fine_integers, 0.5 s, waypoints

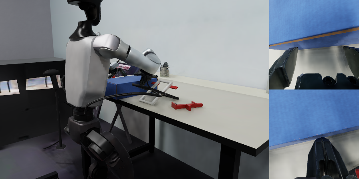R 305 7 58, 12 57 -81, 97 -23 -2, 0. L 309 188 52, 35 -65 -68, -87 4 -50, 70. Camera -491 -902 317, 62 75 -23, 77 -64 0
30487,666,5827,-20915,-16459,-6540,0,30889,18795,5157,17059,-21692,11972,6966

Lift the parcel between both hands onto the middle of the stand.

30647,1950,5735,-21006,-16426,-6559,0,30805,17119,4925,17047,-21654,11911,7042
